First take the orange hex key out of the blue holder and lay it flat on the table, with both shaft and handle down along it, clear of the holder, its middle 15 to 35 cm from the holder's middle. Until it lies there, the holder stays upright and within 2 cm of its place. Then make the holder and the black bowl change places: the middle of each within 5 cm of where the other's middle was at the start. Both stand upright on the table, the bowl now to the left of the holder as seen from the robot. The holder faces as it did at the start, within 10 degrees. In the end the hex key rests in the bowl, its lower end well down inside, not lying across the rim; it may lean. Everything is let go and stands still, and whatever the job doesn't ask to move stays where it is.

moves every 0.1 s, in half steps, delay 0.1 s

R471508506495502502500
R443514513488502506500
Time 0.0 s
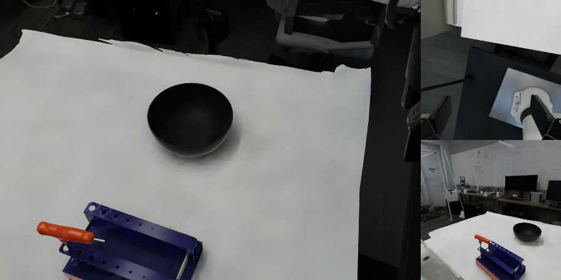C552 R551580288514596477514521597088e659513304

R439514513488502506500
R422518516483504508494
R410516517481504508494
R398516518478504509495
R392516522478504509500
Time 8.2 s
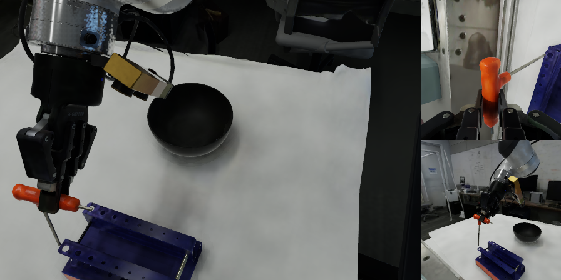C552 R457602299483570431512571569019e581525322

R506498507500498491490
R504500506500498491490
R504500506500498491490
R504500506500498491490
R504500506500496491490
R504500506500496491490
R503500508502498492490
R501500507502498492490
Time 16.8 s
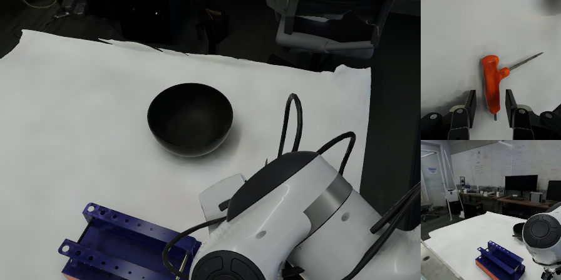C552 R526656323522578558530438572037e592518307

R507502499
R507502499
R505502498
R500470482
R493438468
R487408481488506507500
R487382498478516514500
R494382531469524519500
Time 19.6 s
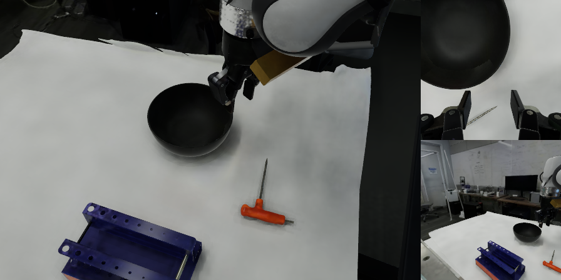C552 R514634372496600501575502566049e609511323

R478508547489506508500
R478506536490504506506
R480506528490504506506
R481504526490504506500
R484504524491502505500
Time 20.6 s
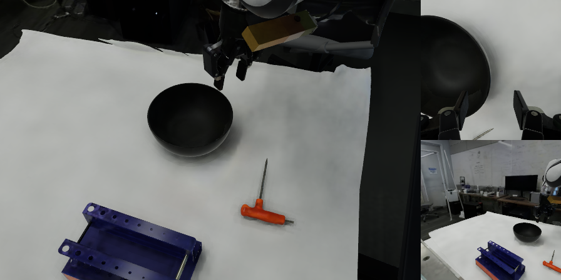C552 R511635386488599494579513560055e603514328

R494502504493500501500
R496500500493500501500
R495500496494498499500
R496498494494498499500
R497498492494498499500
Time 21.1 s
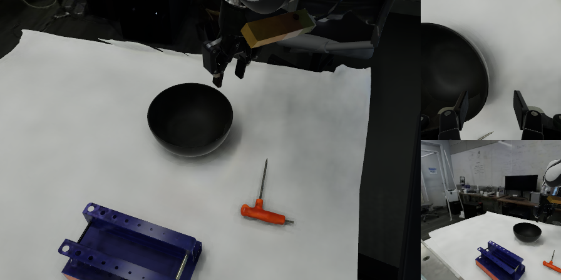C552 R510635388487599494579514559055e602515328

R497500492494498499500
R497500492494498499500
R497500492494498499500
R497498492494498499500
R497498492494498499500
R499498493
R499500493
R499500493
R495524491
R493546488
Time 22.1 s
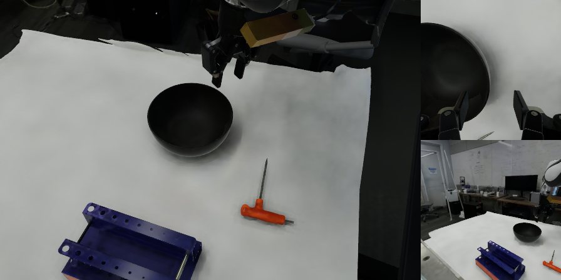C552 R510636388487599493579515559055e601515329

R491564487
R485572489
R482572491
R484568492
R485546495501500503460
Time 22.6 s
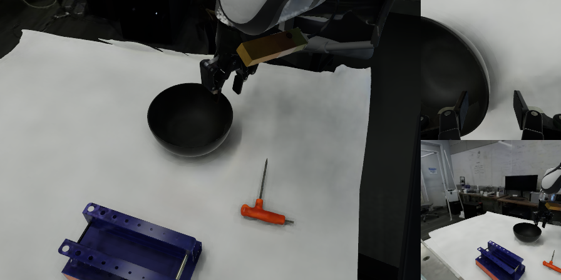C552 R509646386489599491579515559055e596518330

R488526497501500503460
R490510498500500504460
R490500498500500504460
R490498498500500504469
R492498498500500504479
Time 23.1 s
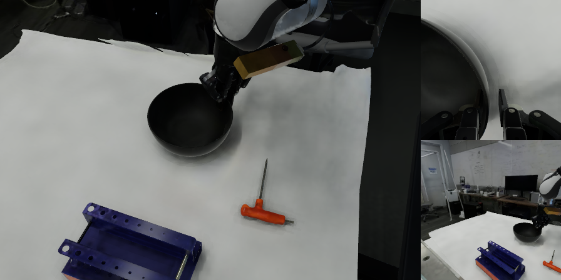C552 R509651386489599491579514559016e593520331

R492498498498500504489
R495500496498500504493
R498502495499500502494
R499504493499500502494
R499504493
R499504493
R499504493
R499504493
R499482493
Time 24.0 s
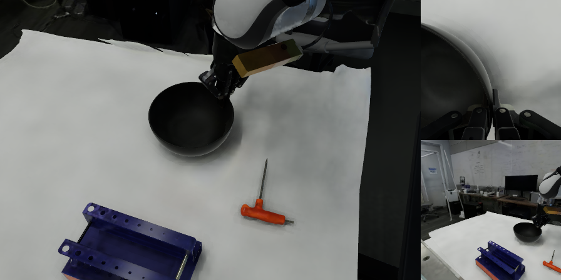C552 R508650386488599491579515559006e593520331

R500460496
R502442496
R504424497
R506434496
R511448496
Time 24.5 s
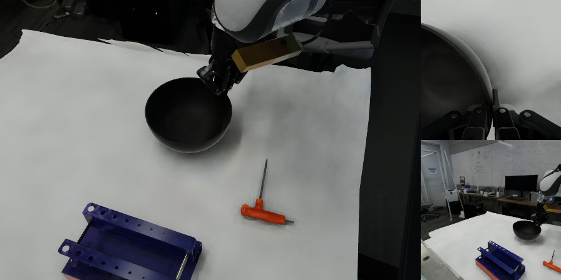C552 R506646386486599491579517559006e594519331

R512466497
R514478498498502495494
R516484499499502493494
R516484499499502493494
R513484500498502495494
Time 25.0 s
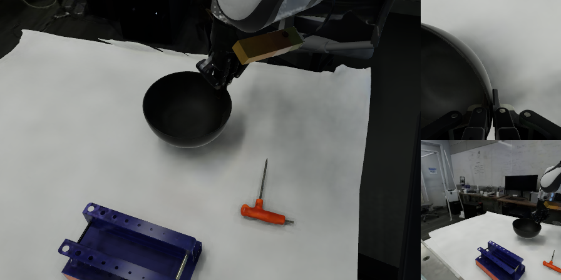C552 R506643385485598491578517560006e597517330

R513484500
R513484500
R513484500
R484482488
R456482477
R453482478
R435488474
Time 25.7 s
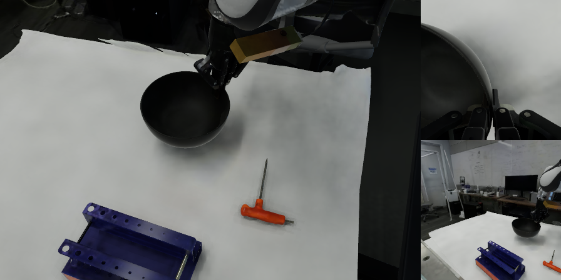C552 R504641384485598490578518559006e596518330

R424496473
R416498471501502494494
R405500471503502495494
R402500469503502495494
R403500472503502495494
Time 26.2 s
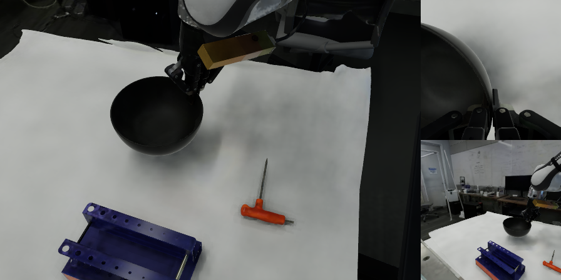C552 R491640377485598490578518559006e590520329

R403500472501502494494
R402500474501502494494
R404500474501502494494
R402502474503500495494
R400502473503500495494
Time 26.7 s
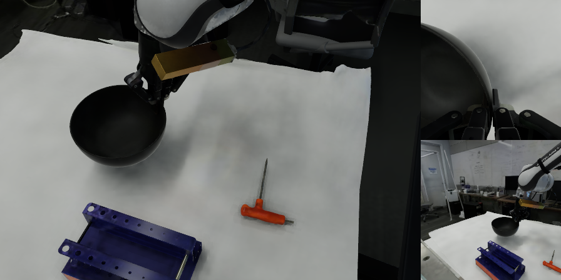C552 R474639371485598490578518559006e581526329

R400502473503502495494
R400508473503502495494
R406514475503502495494
R417518479503502495494
R443532489503502495494
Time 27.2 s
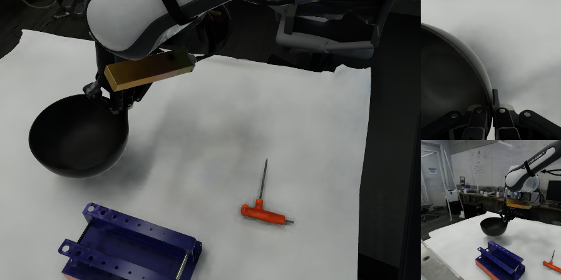C552 R458639365485598489578518559006e573535329

R464538496504502495494
R481540502504500495494
R488532503
R488526503
R488520503
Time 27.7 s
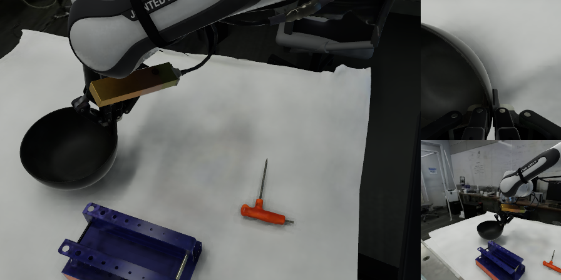C552 R454646363487599489579517559006e567541329

R488520503
R488520503
R488520503
R486518502
R486516502
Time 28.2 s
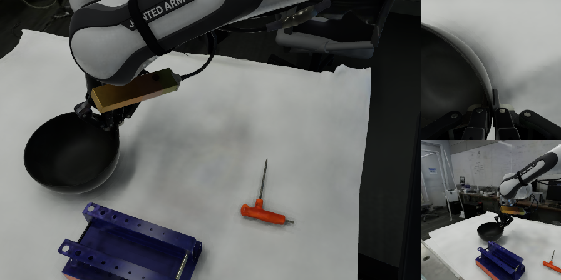C552 R454649363488599489579516559006e566542329

R486510502504502502540
R486506502504502502540
R486504502504500502538
R486504502504500502528
R488506501504502502519
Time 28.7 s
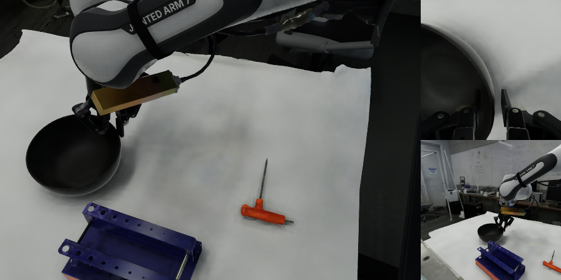C552 R454650363488599489579516559031e566543329

R488506501504502502509
R488506501
R488506501
R488508501
R491508500
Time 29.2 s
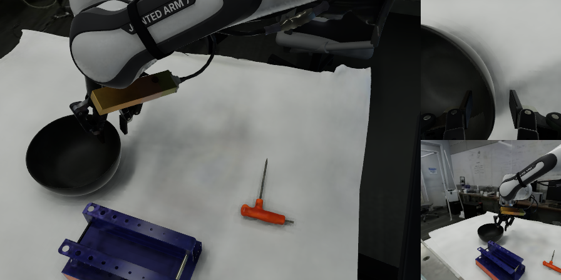C552 R454650364487599490579517559046e566543329

R491506500
R491506500
R491504500
R491504500
R491504500
R491504500
R494504499
R496504500
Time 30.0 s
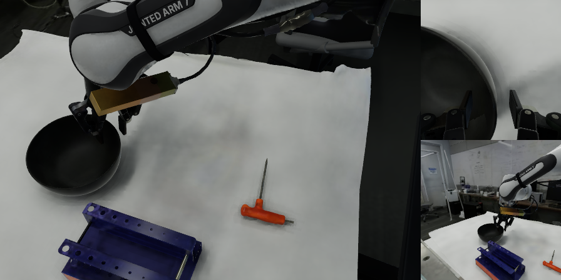C552 R453650364487599490579517559046e566543329

hold
hold
hold
hold
R505468504
R510436507
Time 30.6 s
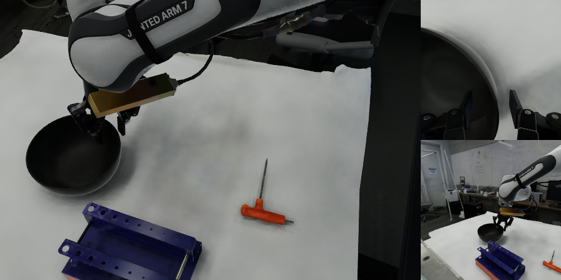C552 R452650364487599491579516559046e566543329

R521404492501494498500
R540378477501488494500
R555400444502480492500
R563432419502474490500
R569468405503470488500
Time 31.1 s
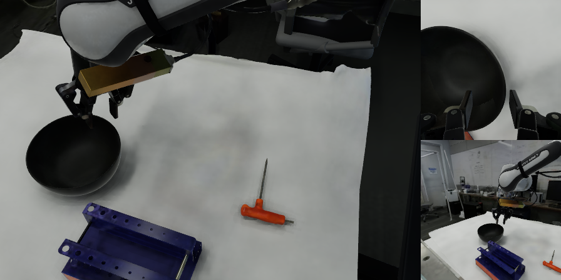C552 R452636362486599493576516563046e569538327

R576494396503466488500
R579500398503464488500
R577498402502464490500
R576494405504466491500
R575492407505466494500
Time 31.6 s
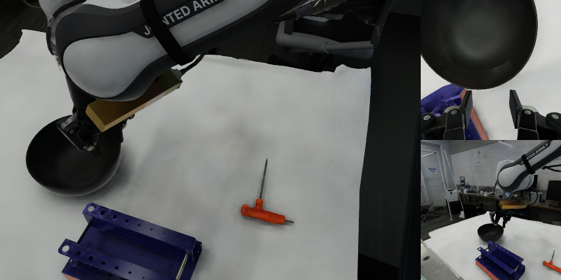C552 R458635344492600495564509576046e574531321

R572490408505466494500
R570492409504464495500
R566492416504466495500
R563492428504470497500
R556492442504474497500
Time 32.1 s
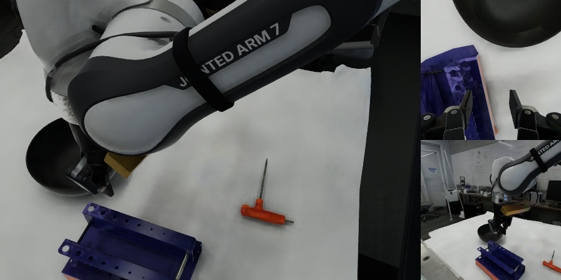C552 R465635326497600498549503587046e578527315

R548492463501480498500
R544492472501484498500
R540494477501484498500
R537494478501486498500
R535494477500486500500
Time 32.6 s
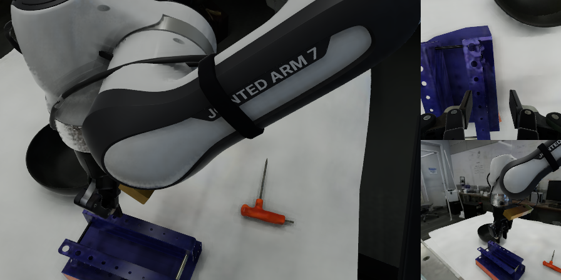C552 R469635319499600500541501591046e581524313

R534492479500488500500
R535492481500488500500
R535492483501488498500
R535492483501488498500
R532492489498490499500
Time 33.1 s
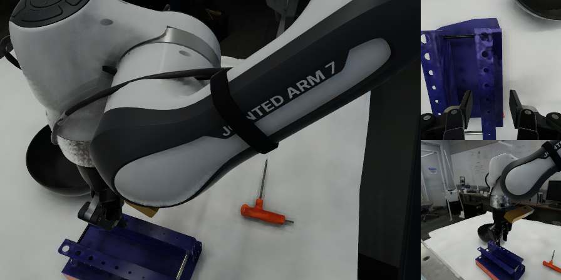C552 R471635315499600501537500593046e582524312

R529492494498492499500
R529492500498494499500
R528492502498494499500
R526492501498494499500
R526492501498494499500
R526492501498494499500
R526492501498494499500
R526492501
R524492500
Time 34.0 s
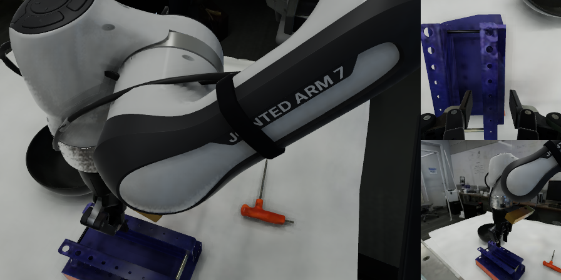C552 R472635313500600501535499594046e583523311

R517494501
R511496501
R504500502
hold
hold
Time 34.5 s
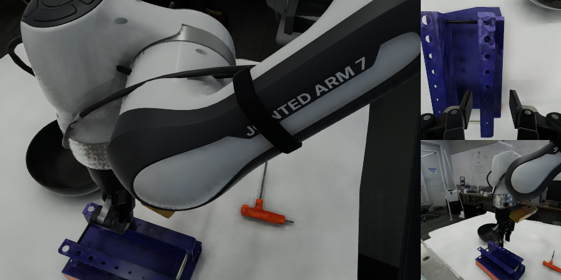C552 R475634313500600501533499594046e585522312

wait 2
R496522500
R494544499
R494560499
R494570499
R492572498
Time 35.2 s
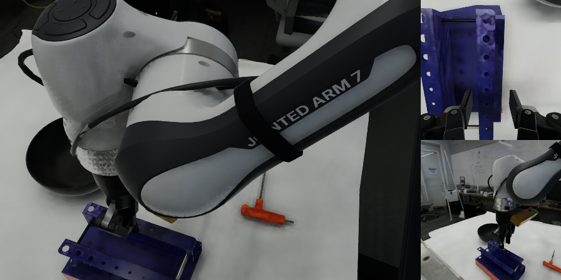C552 R475638314499600501533500594046e584522312

R490570498
R489552499498502499460
R489532499498502499460
R490516498498502499460
R490508498498502499467
